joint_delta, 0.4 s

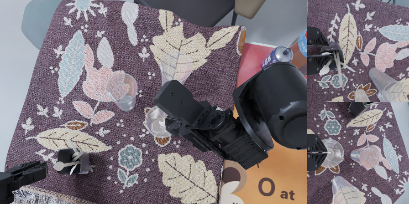R joints -90 -44 72 -120 -141 72 -48, 339 -18 248, 17 38 -91, 91 -41 0, 2. L joints 105 31 104 -163 135 45 22, 175 280 191, 36 -23 -90, 8 -96 28, 17. Camera 206 3 923, 24 5 -97, 19 -98 0

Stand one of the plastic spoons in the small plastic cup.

R480602602596509501479498 L484596354502420431575501
